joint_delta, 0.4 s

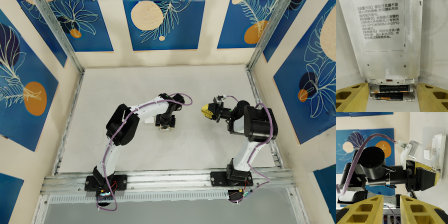R joints -8 106 29 79 -86 93, 318 -187 145, 24 97 0, -2 0 -100, 16. L joints -47 126 98 -63 -4 -41, 293 15 22, 3 8 -100, -10 -99 -8, 48. Camera -176 3 956, 51 -1 -86, -3 -100 -1

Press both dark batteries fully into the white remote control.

R500500500500500500499 L499500496511506501497
